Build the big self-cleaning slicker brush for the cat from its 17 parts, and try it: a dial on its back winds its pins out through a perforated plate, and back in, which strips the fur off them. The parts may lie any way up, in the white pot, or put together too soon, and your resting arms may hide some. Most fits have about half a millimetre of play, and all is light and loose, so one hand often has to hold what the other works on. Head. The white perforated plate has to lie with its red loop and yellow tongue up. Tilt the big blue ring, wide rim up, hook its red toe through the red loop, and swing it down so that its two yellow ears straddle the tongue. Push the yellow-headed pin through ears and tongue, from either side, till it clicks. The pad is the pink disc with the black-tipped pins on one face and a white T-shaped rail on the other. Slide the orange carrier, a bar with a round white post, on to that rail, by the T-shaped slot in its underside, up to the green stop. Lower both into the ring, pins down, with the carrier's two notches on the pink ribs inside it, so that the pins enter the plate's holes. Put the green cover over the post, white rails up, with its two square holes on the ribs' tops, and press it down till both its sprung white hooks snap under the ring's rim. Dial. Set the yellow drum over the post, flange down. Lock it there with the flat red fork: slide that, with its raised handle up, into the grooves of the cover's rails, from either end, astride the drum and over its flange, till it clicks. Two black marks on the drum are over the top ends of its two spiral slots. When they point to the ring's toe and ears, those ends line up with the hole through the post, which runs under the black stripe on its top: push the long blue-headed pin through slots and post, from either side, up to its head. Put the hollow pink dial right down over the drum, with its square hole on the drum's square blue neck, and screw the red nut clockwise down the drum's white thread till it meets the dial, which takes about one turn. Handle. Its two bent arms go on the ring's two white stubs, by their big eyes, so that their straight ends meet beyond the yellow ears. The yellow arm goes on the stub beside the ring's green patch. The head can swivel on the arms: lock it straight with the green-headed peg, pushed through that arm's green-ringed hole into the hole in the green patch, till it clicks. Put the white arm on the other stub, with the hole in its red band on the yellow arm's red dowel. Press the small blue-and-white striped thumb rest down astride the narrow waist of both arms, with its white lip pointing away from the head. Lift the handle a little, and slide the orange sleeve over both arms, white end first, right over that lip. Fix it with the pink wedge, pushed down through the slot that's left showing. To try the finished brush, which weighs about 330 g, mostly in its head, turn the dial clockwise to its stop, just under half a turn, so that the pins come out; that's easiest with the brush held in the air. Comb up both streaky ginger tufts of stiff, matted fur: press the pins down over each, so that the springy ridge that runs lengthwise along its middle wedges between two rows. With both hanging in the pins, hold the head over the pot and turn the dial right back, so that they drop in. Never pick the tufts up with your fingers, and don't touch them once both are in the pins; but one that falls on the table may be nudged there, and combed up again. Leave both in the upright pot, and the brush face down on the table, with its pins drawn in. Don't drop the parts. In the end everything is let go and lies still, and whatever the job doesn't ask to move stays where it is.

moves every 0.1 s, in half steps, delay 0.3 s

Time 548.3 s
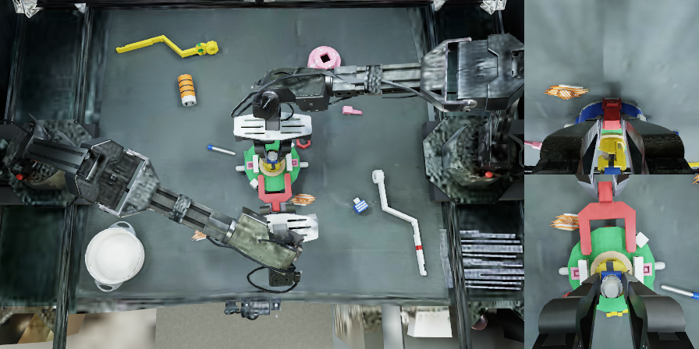C576 R509727313502597474400502500021 L511736290495587549600501510015

L496508502
L496508502
L499508502
L501508503
L499510502
L499510502
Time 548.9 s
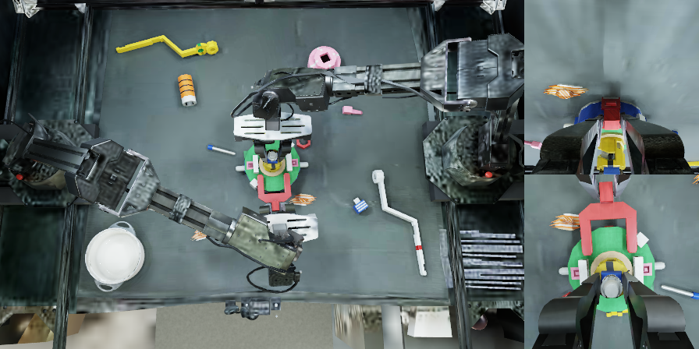C576 R509727313502597474400502500021 L511736290494587550600501510015

L498512503
L499512502
L499512502
L498512503
L499512502
L499512502
L499512502
L496514502
L496512502
L498512503
L498514503
L498514503
L496512502
L497512501
L498514503
L498512503
L497512501
L498512503
L496514499
L498514503
L498514503
L497518505
L495520507
L493522507
L492520509
L493518507
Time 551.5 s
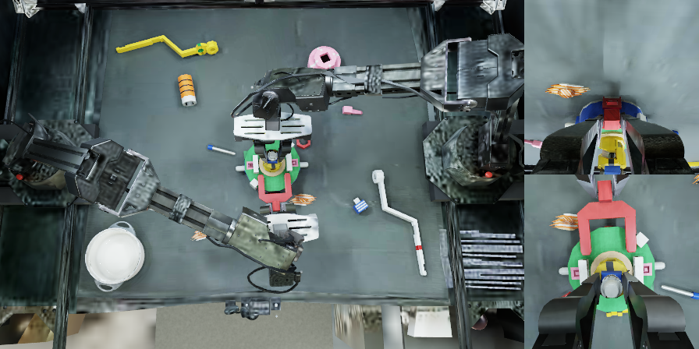C576 R509727313502597474400502500022 L511735290495587549600500510015

L494514508
L495514507
L493514507
L495516507
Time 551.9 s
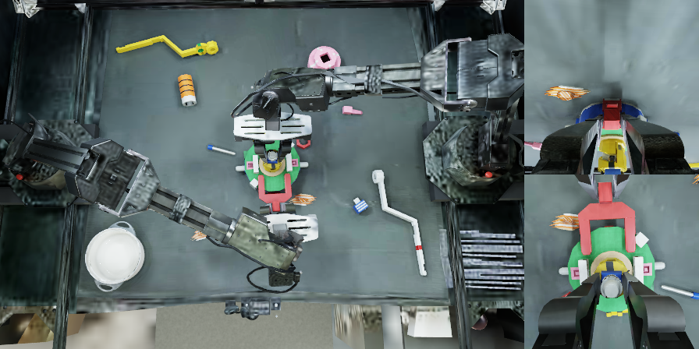C576 R509727313502597474400502500022 L511736290495587549600501509015

L495514507
L494514508
L494514508
L493514507
L494514508
L493514507
L494514508
L493514507
L495512507
L495512507
L493514507
L495516507
L493514507
L494514508
L495514507
L495512507
L495512507
L495514507
L495514507
L495514507
L495512507
L495514511
L493516510
L493516514
L494514515
L496512517502498504490
L498514520
L497512522
L497512522
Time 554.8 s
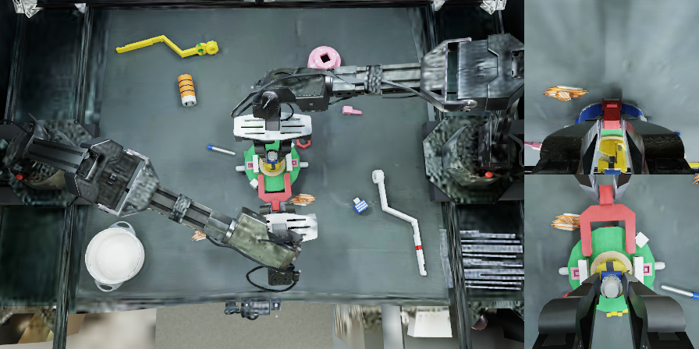C576 R509727313502597474400502500022 L511737290495586550600501509015

L495514518501498506490
L496512517
L496512519502496504490
L497512522502496504490
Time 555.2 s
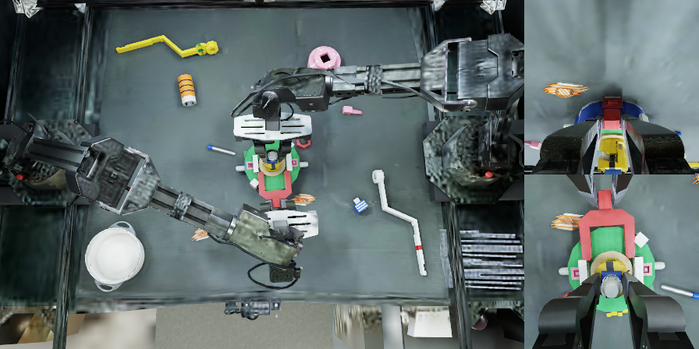C576 R509727313502597474400502500022 L511737292494586550599501510015

L497514522502496504490
L498510520
L496512519
L497512518
L497512518
L496512519
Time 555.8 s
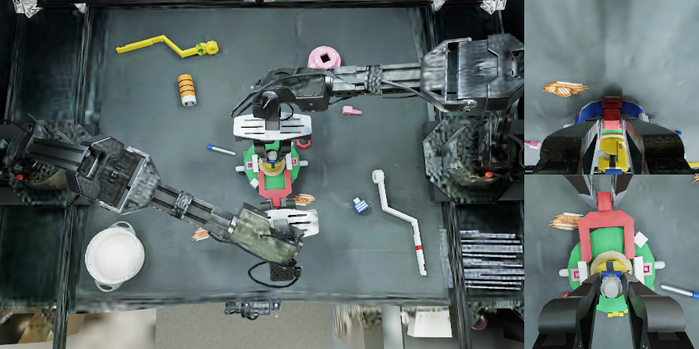C576 R509727313501597474400501500022 L511737293494586550599501511015

L497512518
L497512515
L497512518
L496514517
L497512518
L497512518
L497512518
L497512518
L497512518
L496514517
L496514517
L496512517
L497510518
L496512517
L496512517
L497510518
L496512517
L496512517
L496512517
R504504505501502498490 L496514517504496505490
R508508510504500498490 L493514517504494505490
R511512512505500496490 L495514518505494503490
R513516516506498495490 L496516519505496503490
R514516512505500493490 L495514518505498503490
R514516512505500493490 L495514521505498503490
R514516512505500493490 L496514527505498503490
R514516512505500493490 L494514530505498503490
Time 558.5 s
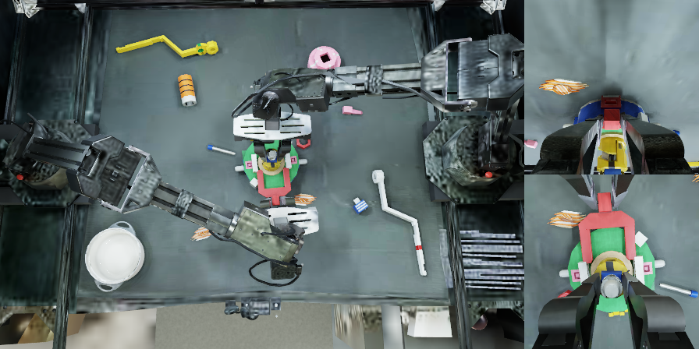C576 R509727314501597476400501499022 L511737293493586550599501512015

R512516511502500494490 L494514533504496505490
R513514509502500494490 L495512535504496505490
R513516509502500494490 L494514537504496505490
R513516506502500494490 L495512535502496504490
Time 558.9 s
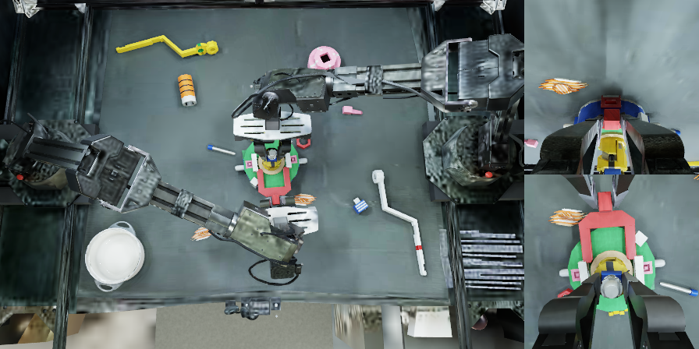C576 R509727314501597477400501499022 L511737294494586550599501512015

R513516506502500494490 L495514535504496505490
R512514508502500494490 L495514535504496505490
R512514508502500494490 L495514538504496505490
R513516509502500494490 L495514535504496505490
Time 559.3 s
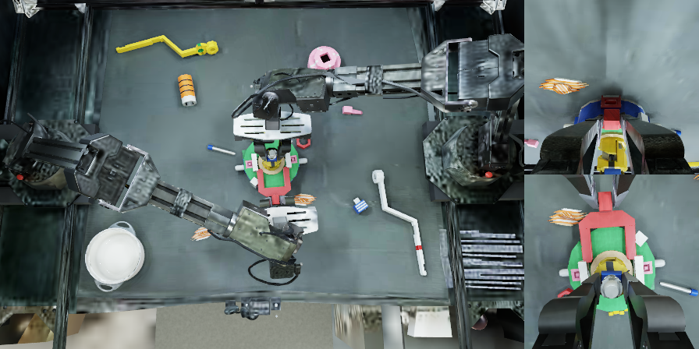C576 R509727314501597477400501499022 L511737294494586550599500511015

R512516508502500494490 L495514535504496505490
R513514509502500494490 L494514537504494505490
R513516509502500494490 L495514538504494505490
R513516509502500494490 L497510539507496505490
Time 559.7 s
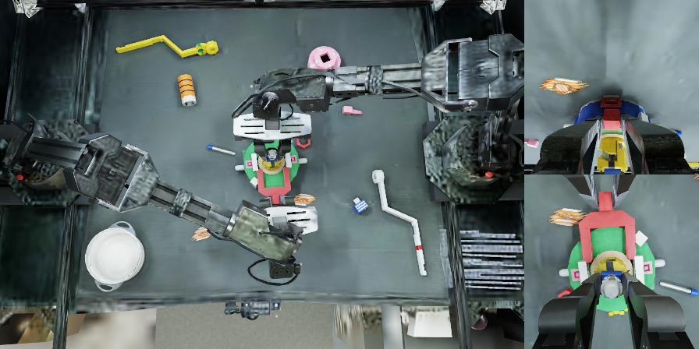C576 R509727314501597477400501499022 L511737294494586550599500511015

R514516507502500494490 L497508539507496505490
R514514507502500494490 L500508542508496503490
R513514509502500494490 L504502544509496501490
R512514508 L504500544509496501490
R511514505 L506500548509496501490
R513516506502500494490 L505498545509496501490
R512516504500500493490 L502502543509496501490
R512516504500500493490 L503500541509496501490
R514518505500500493490 L502502540508496503490
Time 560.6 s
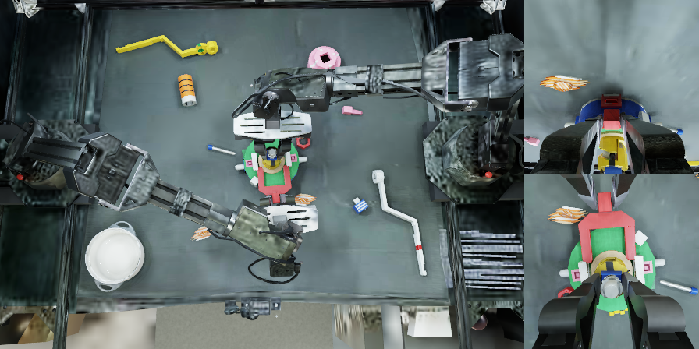C576 R509727315501597477400501499022 L511737295495586551599500511015

R512516504 L503504538508496503490
R512516504 L501502537506496502490
R512516504502500494490 L502504540506496502490
R511516505499502494490 L501502537506496502490
R512516504500500493490 L501502537506496502490
R512516504500500493490 L501502537506496502490
R512516504 L503502538506496502490
R512514504 L503502538506496502490
R512516504 L503502538506496502490
R512516504500500493490 L503502538506496502490
R512516504 L501502537506496502490
R511514502 L502502536506496502490
R512514504 L503502538506496502490
R512516504 L503502538506496502490
R512516504 L501504537506496502490
R509514504 L501502537506496502490
R511516502 L500504539506496502490
R511516502 L501504537506496502490
R511514502 L502502536506496502490
R511516502 L501502537506496502490
R512516504 L502502536506496502490
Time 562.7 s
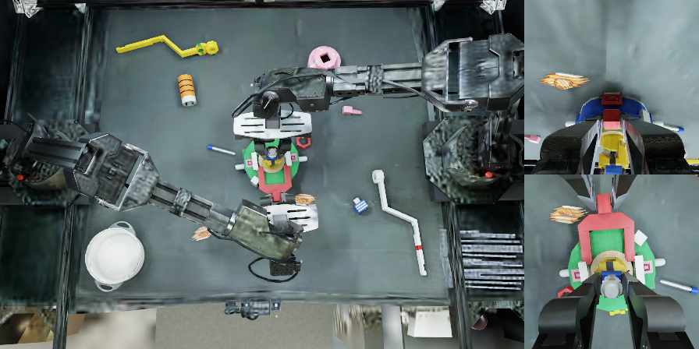C576 R509727315501597478400501499022 L511736295495585552599499511015

R511516502 L499504536506496502490
R511516502 L501504537506496502490
R511514502 L501504537506494502490
R511516502 L499504536506492502490
R511516502 L499504536506490502490
R512516504 L499504533506488502490
R512516504 L499506533506486502490
R511516502 L497508532505486503490
R511516502 L498506530504490501490
R512516504 L498508528503492502490
R511516502 L498508528506492502490
R511516502 L498508528503494502490
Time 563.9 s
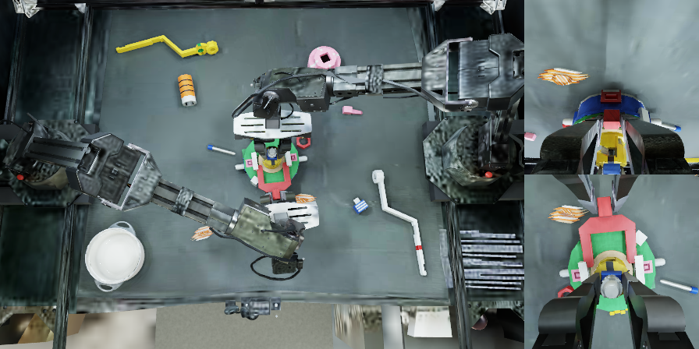C576 R509727315501597478400501499022 L511736296493585552599500514015

R511516502 L499508526504494501490
R511516502 L498510528505492503490
R511516502 L499508526503494502490
R512516504 L501508527504494501490
R511516502 L498510528505494503490
R511516502 L498508528504494501490
R511516502 L499510526504494501490
R511516502 L498508528505494503490
R512514504 L498508528505494503490
R511516502 L497508525503494502490
R511516502 L498510528505494503490
R511516502499502494490 L498510528505494503490
R511516502 L497510525505494503490
R513516502499500494490 L498510528503494502490
R513516502500500493490 L499508526504494501490
R511514502 L499508526505494503490
R511514502 L497510525505494503490
R512516501 L499508526503494502490
R512516504499502494490 L498510528505494503490
R513516502499500494490 L496510527505494503490
R512516504499500494490 L498510528505494503490
R513516502500500493490 L499508526504494501490
R512516501499500494490 L498510528505494503490
R514520505500500493490 L499512526503494502490
R516522509503500492490 L497514525505494503490
R518526510504500491490 L500516522503496502490
R520530514505498489490 L498520523505494503490
R520530514505498489490 L501518527504494501490
R518528513504498491490 L500518529503496502490
R518528513504500491490 L499516536503496502490
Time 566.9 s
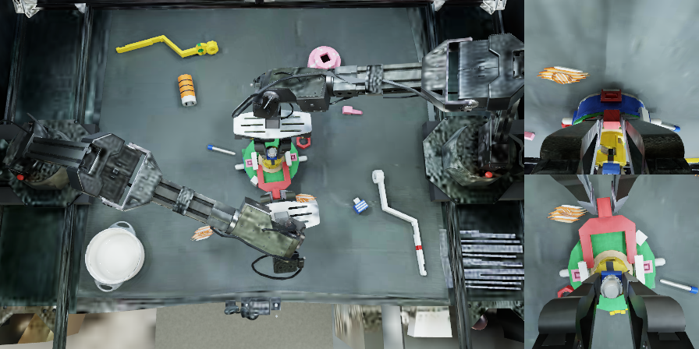C576 R509728315501598478400501498022 L511736296492585552599499515015

R516526511503500492490 L495516538505496503490
R519528511502500489490 L494516540502496504490
R518528513502500489490 L494514533
R519528511502500489490 L495512525
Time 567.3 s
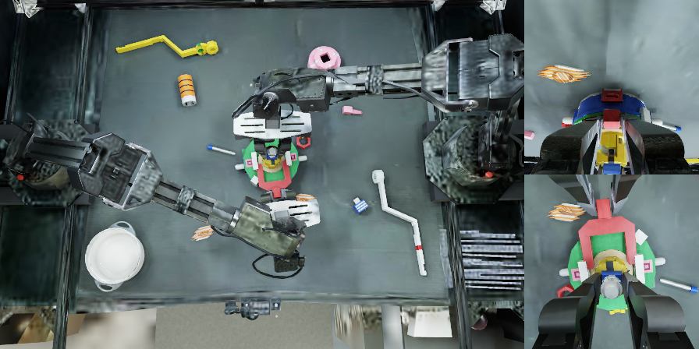C576 R509728315501598479400501498022 L511737299492584553599499516015

R518528510504500491490 L493512532
R518526510503500492490 L492514536502496504490
R518526510504500491490 L493514539502496504490
R519530511502500489490 L494512537504496505490
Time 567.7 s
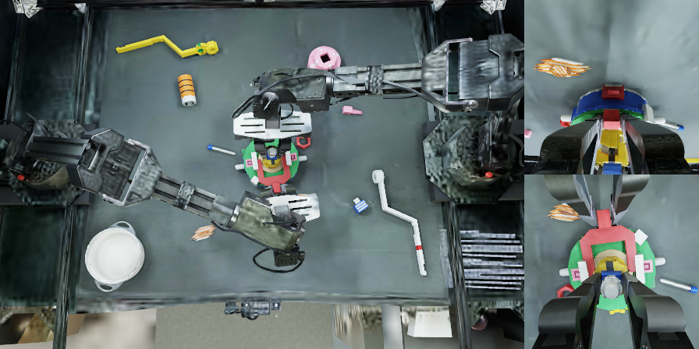C576 R509728315501598479400501498022 L511737300493585553599498516015

R519528511502500489490 L492512536504496505490
R518526513502500489490 L494510537504494505490
R520528509502500489490 L494514537504494505490
R518528510501500491490 L493514534504496505490
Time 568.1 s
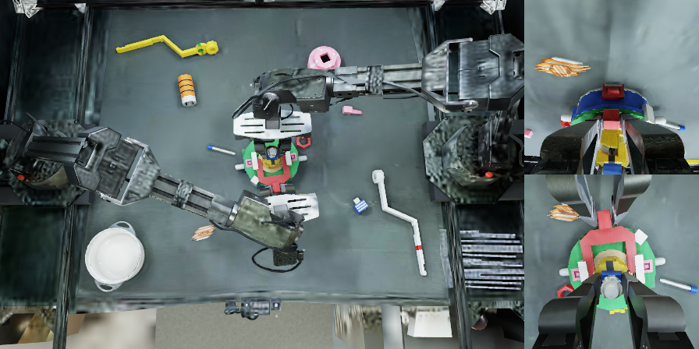C576 R509728315501598479400501498022 L511737300494585553599498515015

R518528513503500492490 L494514533504496505490
R518526510502500489490 L495512525502496504490
R519530511502500489490 L493512524502496504490
R519528511502500489490 L496512524
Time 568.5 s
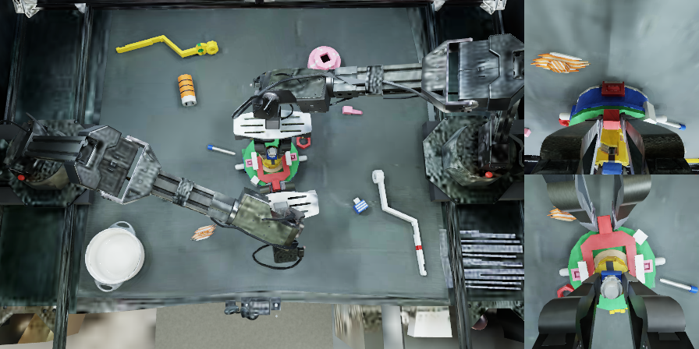C576 R509728315501598479400501498022 L511737302493584553599498516015

R518526510503500492490 L493514524502498504490
R519528508501500491490 L493512524502496504490
R520528509502500489490 L496514524502496504490
R519528511502500489490 L494512523504496505490
R519530511502500489490 L494512523502496504490
R519528511502500489490 L496512524502496504490
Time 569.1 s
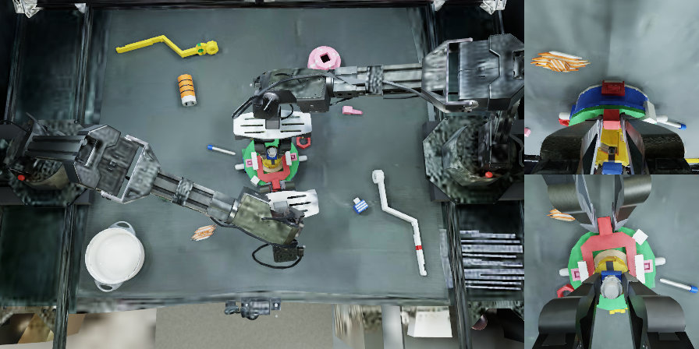C576 R509728315501598479400501498022 L511737302493584553599498516015

R519526511501500491490 L495512521502498504490
R518526510501500491490 L495512521502496504490
R518526510502500489490 L495512521502496504490
R519528511502500489490 L494512523502496504490
R519528511502500489490 L495512521502496504490
R518526513503500492490 L496512519
R518526510501500491490 L495514521
R519528511502500489490 L495512521
R518526510502500489490 L497514522502498504490
R519530508502500489490 L495514521502498504490
R518526510501500491490 L495512525502498504490
R518526510501500491490 L494512530502496504490
R519528511502500489490 L493512532502498504490
R520528509502500489490 L492512536504496505490
R518526505501500491490 L494512540504496505490
R518526503500500490490 L496510544505496503490
R519528501500500490490 L496510548507494505490
R518526498500500490490 L498508552507494505490
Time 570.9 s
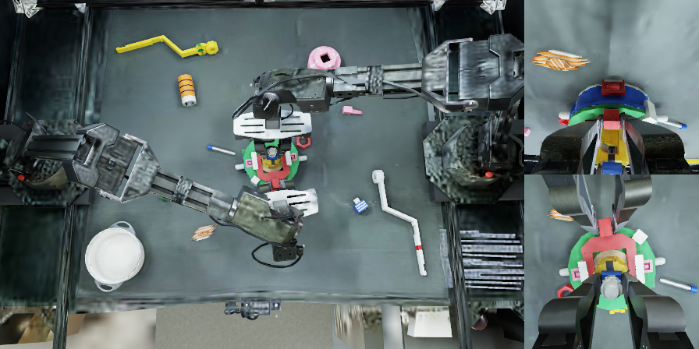C576 R509728315501598479400501498022 L511737303493585553599498516015

R518526495500500490490 L499506555507492505490
R518526491497500491490 L501504559508492503490
R518524488497500491490 L502504564509492504490
R519526484495498489490 L501502569509492504490
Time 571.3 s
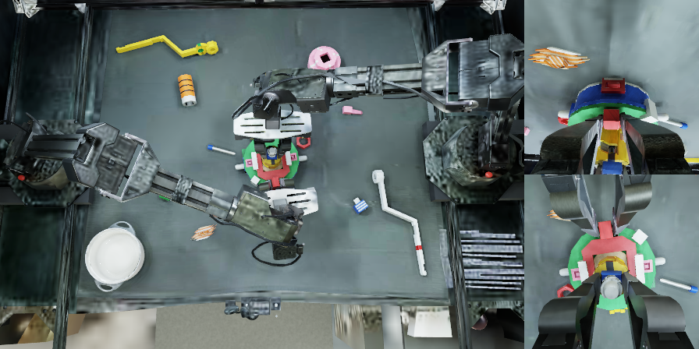C576 R509728315501598479400501498022 L511737303493584553599498516015

R518526481495498489490 L503502570511492502490
R518526478495498489490 L503502570511492502490
R517524475494498491490 L504502576512492504490
R517522473494498491490 L504500578513492502490
R517524473492498490490 L506500579513492502490
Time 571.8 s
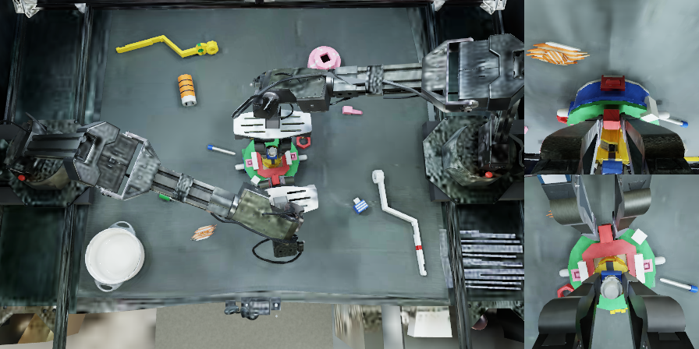C576 R509728316501598479400501498022 L511737305492584554599498517015

R517524468492498490490 L505500584513490502490
R515522464491498492490 L506498587513490502490
R516524463492498490490 L506498587513490502490
R516524463492498490490 L505498588513490502490
R516522463492496490490 L506498587513490502490
R515522464494496491490 L505500588513490502490
R515522464494498491490 L505498588513490502490
R516522463492498490490 L506496587513490502490
R515522461493496493490 L506498587513490502490
R515522464494496491490 L506498587513490502490
R516522463492496490490 L506498587513490502490
R516524463492496490490 L506498587513490502490
R515522461494496491490 L506498587513490502490
R515524461492496490490 L506498587513488502490
R516524463492496490490 L505498584513490502490
R515524461492496490490 L506498587513490502490
R517524461492496490490 L505498584513490502490
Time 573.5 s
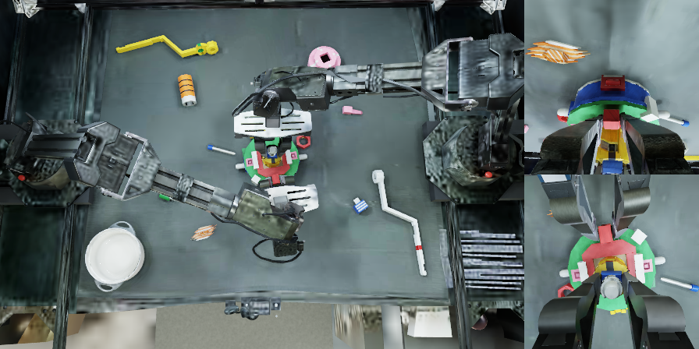C576 R509728316501598479400501498022 L511737305493583555599498517015

R515522461494496491490 L504498586513490502490
R516524463494496491490 L505496584512490501490
R515524461492496490490 L504498586513490502490
R515522471494498491490 L503500573511490502490
R515522479496498492490 L500504556506492502490
R514520487498498492490 L498506545505492503490
R513520495500498493490 L497508532502494504490
R513520502502498494490 L495510521499496504490
R513518506502500494490 L493514514498496506490
R513518509505500493490 L493512510497496505490
R513518509505500493490 L493514510497496505490
R512518511503500492490 L492514504497498505490
R512518511502500494490 L490514500497498505490
R514518512502500494490 L489516495497500505490
R514518512502500494490 L490516490497500505490
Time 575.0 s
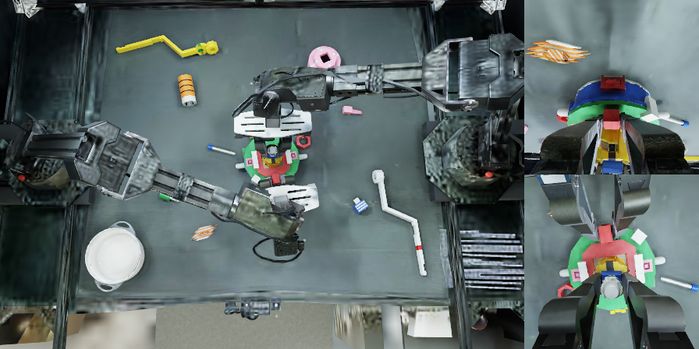C576 R509728316501598479400501498022 L511737305492584554599498517015

R512518511502500494490 L489516488495500507490
R514518512503500492490 L490518483494500505490
R513520514503500492490 L489516488495500507490
R513518514503500492490 L489518488497500505490
R514518512502500494490 L488518489497500505490
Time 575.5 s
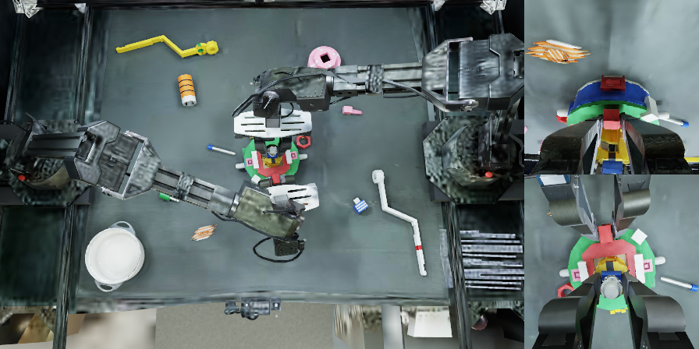C576 R509728316501598479400501498022 L511737305492585553598498518015

R513518514502500494490 L489516488497502505490
R514518512503500492490 L487518486498500506490
R514518512503500492490 L489516488498500506490
R513518514502500494490 L487518486498500506490
R513520514502500494490 L489516488498502506490
R513520514503500492490 L490516486498502506490
R514518512503500492490 L489516488
R514518512503500492490 L490516486
R511518512502500494490 L489516488498502506490
R513520514502500494490 L489516488
R514518512502500494490 L489518488
R514518512502502494490 L489516488
R514518512502500494490 L487518486498502506490
R514518512502500494490 L489518488
R514518512502500494490 L489518488498502506490
R513518514502500494490 L487518486
R513518514502502494490 L489516488
R513518514502500494490 L489518488498502506490
R514518512503500492490 L487518486498502506490
R514518512502502494490 L489518488
R514518512502500494490 L489518488498502506490
R514518512502500494490 L489518488
R514518512502502494490 L489518488498500506514
R514518512502502494490 L489516488498502506514
R512518511502500494490 L491516489499502504511
R514518512502500494490 L493514493
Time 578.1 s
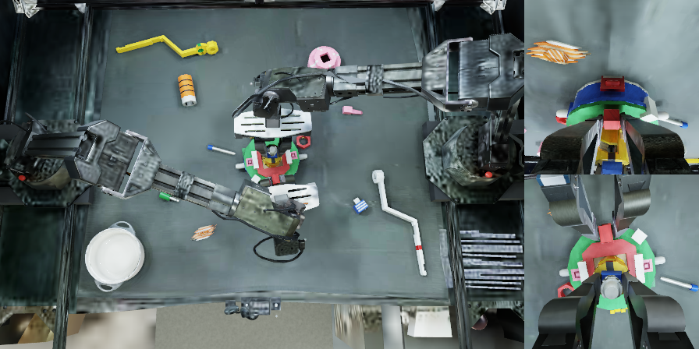C576 R509728316501598480400501497022 L511737305491585552598499518016

R514518512502500494490 L493514493
R514518512502502494490 L493514493
R513518514502500494490 L493512493
R514518512502500494490 L493514493
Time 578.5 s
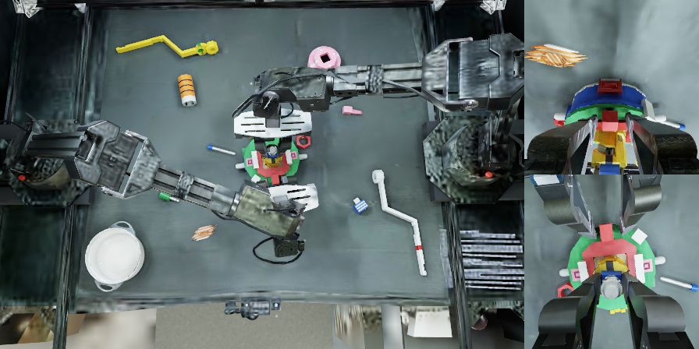C576 R509728316501598480400501497022 L510738304491586551598500518027

R514518512502502494490 L492514494
R513518514502502494490 L490516493
R511516512502500494490 L491514492
R514518512502500494490 L493514493
R514518512502502494490 L493514493
R514518512502500494490 L492514494
R514518512502500494490 L492514494
R514518512502502494490 L492512494
R511516512502502494490 L492514494
R512518511502500494490 L492514494
R514518512502500494490 L492514494
R514518512502502494490 L492514494
R514518512502502494490 L490514493
R511516512502500494490 L492514494
R514518512502500494490 L492514494
R514518512502502494490 L492514494
R513518514502502494490 L492514494
R511516512502500494490 L492512494
R514518512502500494490 L492512494
R514518512502502494490 L492512497
R514518512502502494490 L495512497
R514518512502500494490 L495512497
R514518512502500494490 L494512498
R511516512502502494490 L494512498
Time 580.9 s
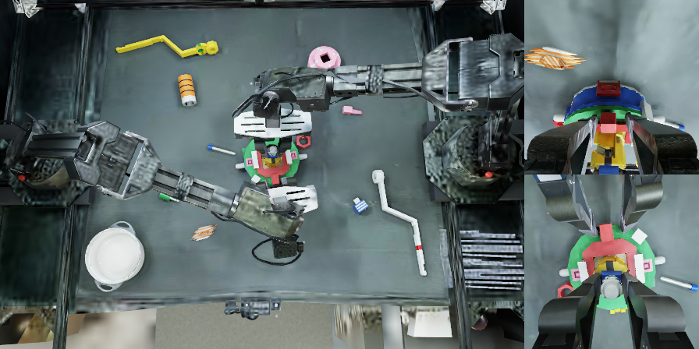C576 R509728316501598480400501497022 L510738304491585551598500518027

R514518512502502494490 L500496483
R514518512502500494490 L503484471499500502500
R511516512502500494490 L498472447498498499500
R512518511502502494490 L487470430497494498500
R512518511502502494490 L482474434498494496500
R514518512502500494490 L475474431496484492500
R514518512502500494490 L466468433494474488500
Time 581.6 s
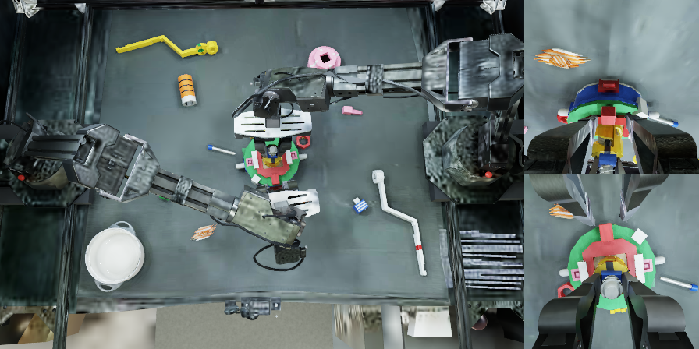C576 R509728316501598480400501497022 L510732298491586550598499521027

R513518514502502494490 L475468449494478488500
R510516510502500494490 L475472459493476485500
R509512508 L472478463493468483500
R508512506501500496490 L466480464493464483500
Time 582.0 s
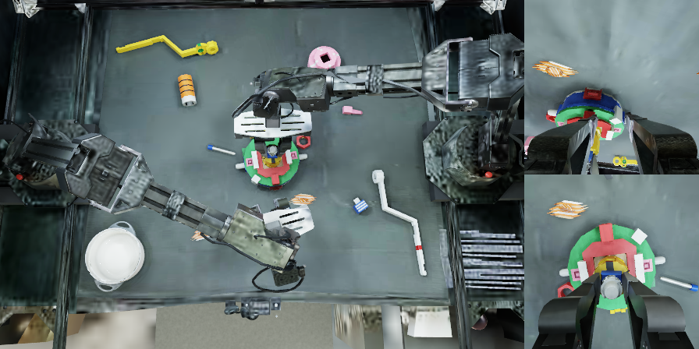C576 R509728316501598480400501497022 L504729287489588547594495533027

R505510506 L462486467491462484500
R507510505501498496490 L463490465491464484500
R507510507501496496490 L463490469491462484500
R505510506501492498490 L464492471491462484500
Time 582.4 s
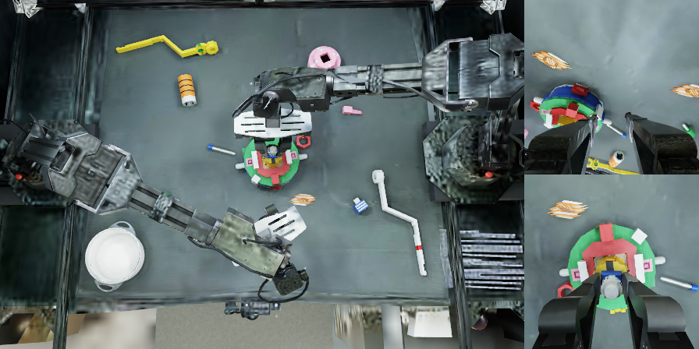C576 R509728316501598480400501497022 L500725282489591540583486554027

R504508508501492498490 L463492472491462484500
R505508506501492496490 L463494472491464484500
R507510507501492496490 L463496477491462484500
R504510508502490497490 L464496478493462485500
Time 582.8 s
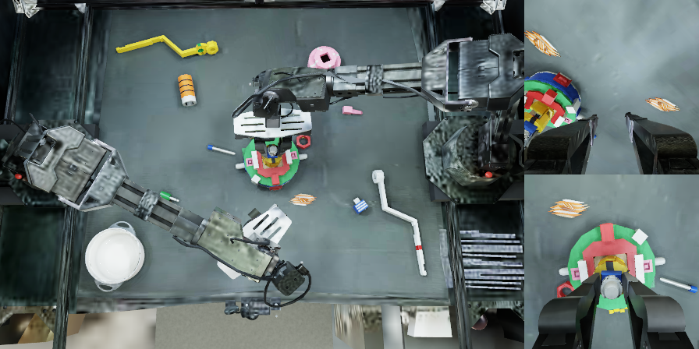C576 R509728316501598480400500494022 L494723277489594533565482574027

R504508508502492497490 L464496482492462487500
R504508508502494497490 L463498484494460488500
R507510507 L464500485494460488500
R507512507 L465502488492460490500
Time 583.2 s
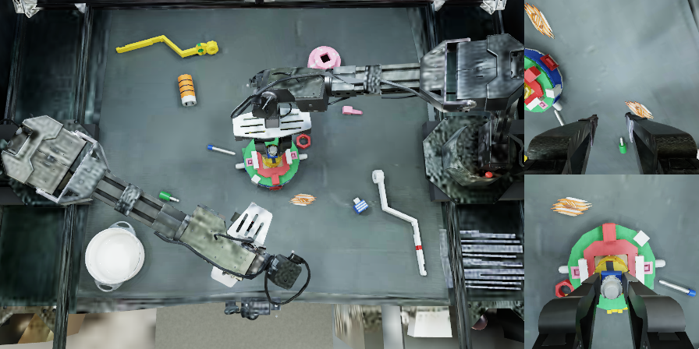C576 R509728316503598480401501490022 L488722274491596525542480589027

R507510507 L465502491492462490500
R506508509 L464504492492460490500
R507510507 L465506495494460491500
R507510507 L465506495494460491500
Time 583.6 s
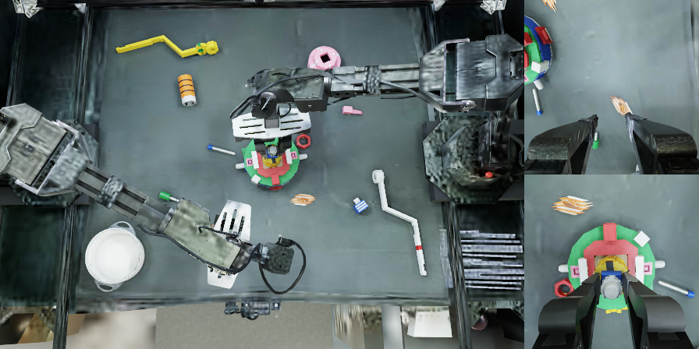C576 R509728316503598480401500489022 L483721272493598519515483597027

R506510509 L463504497493460493500
R507510507 L465508495493460493500
R507510507 L463508497493460493500
R504508508 L465508498494460491500
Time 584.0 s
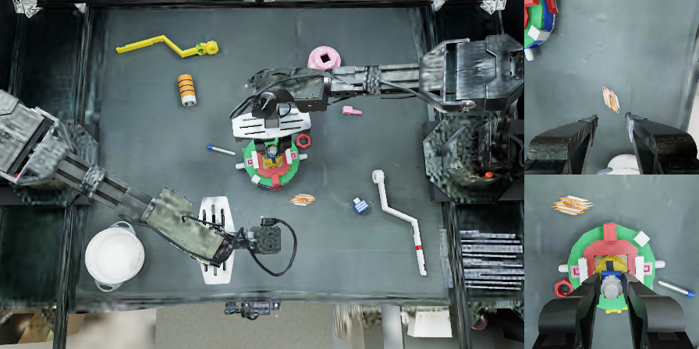C576 R509728316503598480401500489022 L478720271496599512487487598027

R506510509 L466508501494460491500
R507510507 L466512501493460493500
R506510509 L469512503493460495500
R505510506 L478512500497476498500
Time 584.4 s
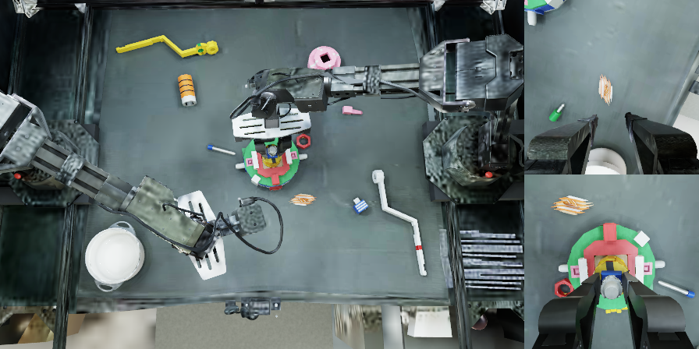C576 R509728316503598480401501489022 L473719271500600506460494592027

R507510507 L481516504497478501500
R506508509 L481516506497476501500
R506510509 L481516506497476498500
R507510507 L485516507500486500500
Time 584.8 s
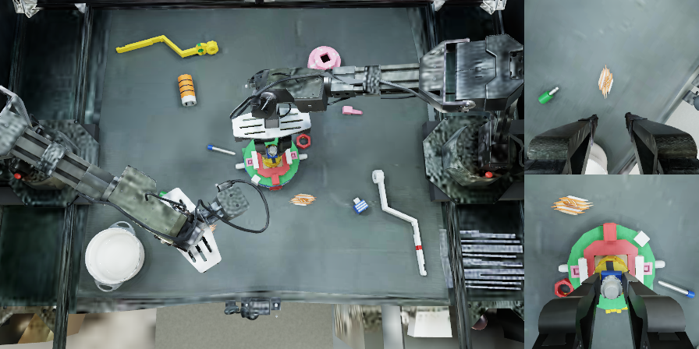C576 R509728316503598480401501489022 L469719271503600502443500582027

R505510506 L488516506499486502500
R507510507 L486516510499482502500
R507510507 L486516510497478501500
R505510506 L486518513497478501500
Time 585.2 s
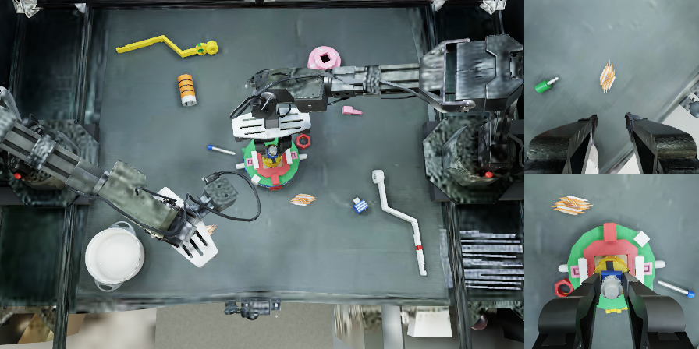C576 R509728316503598480401501489022 L467719271505600500433503575027

R505510506 L490516510499486502500
R506510509 L496514509501494503500
R505510506 L497518508
R506510509 L497518508
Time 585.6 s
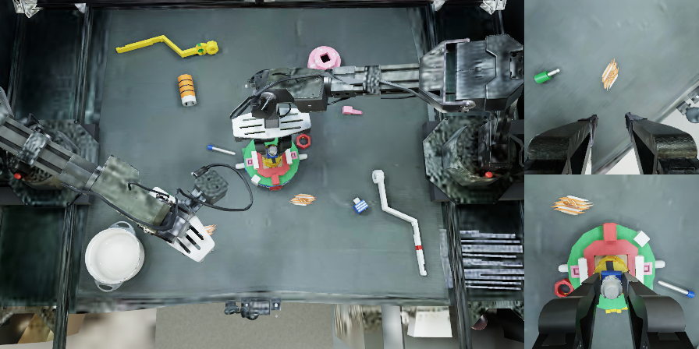C576 R509728316503598480401501489022 L465719272507600498425506566027

R505510506 L495516507
R506510509 L495518507503500507500
R507510507 L495518507503498507500
R507510507 L497518505
R505510506 L498516506
R507510507 L498518506
R507510507 L498516506
R505510506 L498516506
R506510509 L498518506
R506510509 L498518506
R505510506 L499516504
R505510506 L499516504
R505510506 L498518506
R505510506 L498518506
R505510506 L498518506
R507510507 L498518506
R507510507 L498516506
R505510506 L499516504
R504510508 L498516503
R505510506 L498516503
R505510506 L499514504
R507510507 L492516512499484502500
R505510506 L486520517496468499500
R505510506 L482518522494460498500
R507510507 L482514522492458497500
R505510506 L481516524492456497500
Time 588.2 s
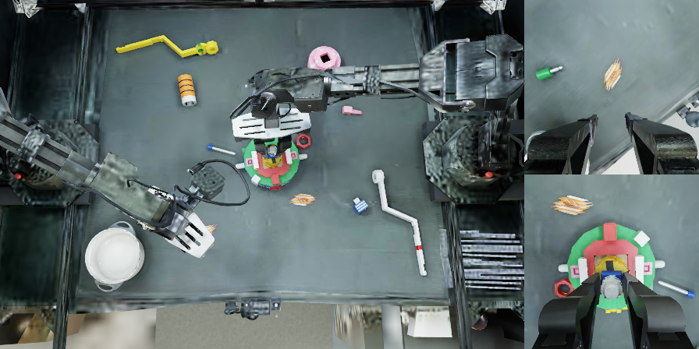C576 R509728316503598480401501488022 L464720273507600497419507558027

R507510507 L481516524492456497500
R507510507 L480516525493458500500
R506510509 L482516526493458500500
R507510507 L483518527493456500500
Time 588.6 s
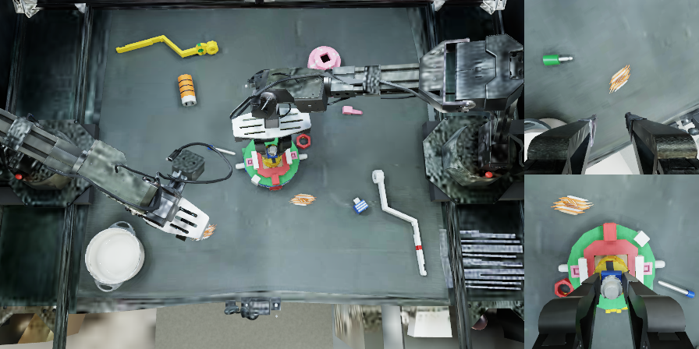C576 R509728316503598480401501488022 L462720276512599494407513534027

R505510506 L483520527493456500500
R507510507 L486520531493456500500
R505510506 L487520533493458500500
R507510507 L488522535492458502500
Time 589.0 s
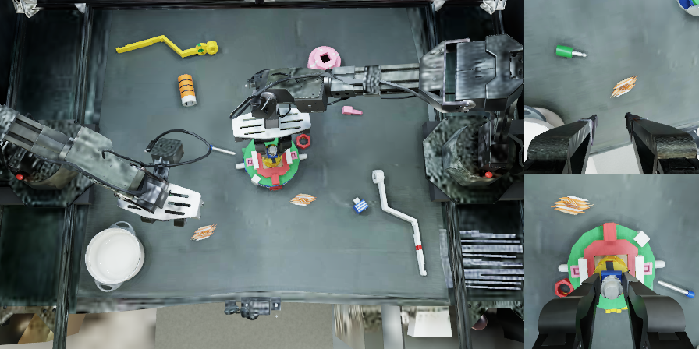C576 R509728316503598480401501488022 L460721280516598492402517506027

R507508507 L489522536492458502500
R507512507 L491524538492456502500
R507510507 L492524540492456502500
R504510508 L492524540492456502500
